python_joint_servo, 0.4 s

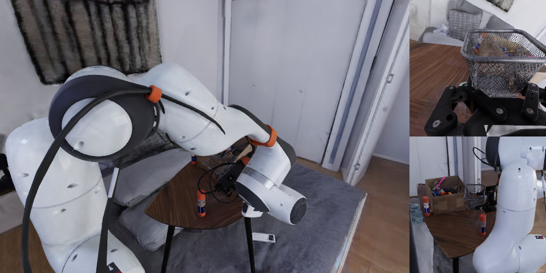R joints -1 0 -32 -139 76 101 17, 498 -42 94, 47 83 -31, 85 -34 40, 81. Camera -76 -338 581, 73 51 -45, 56 -83 -1
arm.servo_j([-0.023, 0.001, -0.562, -2.432, 1.326, 1.768, 0.289])
arm.gripper.move(0.081)

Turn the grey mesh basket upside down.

arm.servo_j([-0.086, 0.088, -0.600, -2.299, 1.278, 1.515, -0.428])
arm.gripper.move(0.041)
